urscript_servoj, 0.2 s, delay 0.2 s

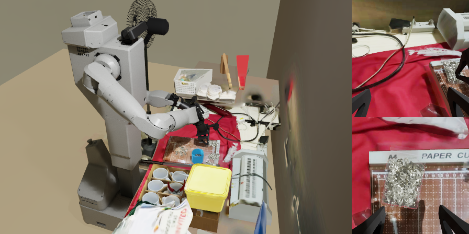R joints -71 -22 106 93 -131 -9 -59, 541 95 89, 38 11 -92, 18 -98 -5, 62. L joints -30 3 2 -126 5 27 1, 449 240 163, 93 -2 -36, 0 -100 4, 89. Camera 917 -1435 1336, -30 77 -56, 93 36 0
servoj([-1.2473, -0.3756, 1.8576, 1.6301, -2.2793, -0.1551, -1.0364]) # right
rq_move(79) # right
servoj([-0.5210, 0.0511, 0.0364, -2.1950, 0.0856, 0.4677, 0.0238]) # left
rq_move(3) # left

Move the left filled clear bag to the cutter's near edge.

servoj([-1.2933, -0.3360, 1.8930, 1.5937, -2.2995, -0.1328, -1.0337]) # right
rq_move(78) # right
